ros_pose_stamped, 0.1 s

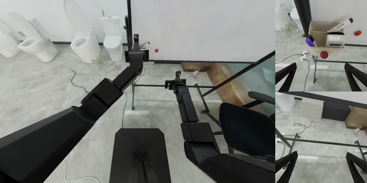R 608 -264 830, 85 -8 -52, -1 -99 13, 99. L 695 28 1000, 83 -1 -56, 1 -100 3, 100. Base. Camera 218 26 1337, 50 0 -87, 0 -100 0
right_pose: {position: {x: 0.6077, y: -0.2640, z: 0.8300}, orientation: {x: 0.872, y: 0.026, z: 0.484, w: 0.062}}
right_gripper: {position: 0.0992}
left_pose: {position: {x: 0.6953, y: 0.0279, z: 0.9996}, orientation: {x: 0.882, y: 0.013, z: 0.471, w: 0.012}}
left_gripper: {position: 0.0996}
base: {forward: 0.0000, left: 0.0000, turn_left: 0.000}

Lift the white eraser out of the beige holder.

right_gripper: {position: 0.0991}
left_pose: {position: {x: 0.6926, y: 0.0017, z: 1.0175}, orientation: {x: 0.884, y: 0.006, z: 0.468, w: 0.011}}
left_gripper: {position: 0.0994}
base: {forward: 0.0000, left: -0.0002, turn_left: 0.000}
